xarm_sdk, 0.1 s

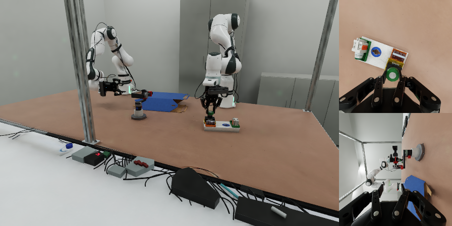R 435 -182 178, -8 100 2, 0 2 -100, 60. L 497 528 98, 0 1 -100, 64 -77 0, 43. Camera 1665 804 487, -85 -41 -32, -43 90 0
right.set_servo_cartesian([435.0, -182.3, 178.4, -89.1, -0.3, 4.4])
right.set_gripper_position(575)
left.set_servo_cartesian([496.7, 528.1, 98.2, -179.7, -0.1, 39.9])
left.set_gripper_position(412)

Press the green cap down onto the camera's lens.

right.set_servo_cartesian([434.9, -182.3, 178.2, -89.1, -0.3, 4.4])
right.set_gripper_position(572)
left.set_servo_cartesian([498.4, 529.5, 94.1, -179.9, -0.2, 39.7])
left.set_gripper_position(30)
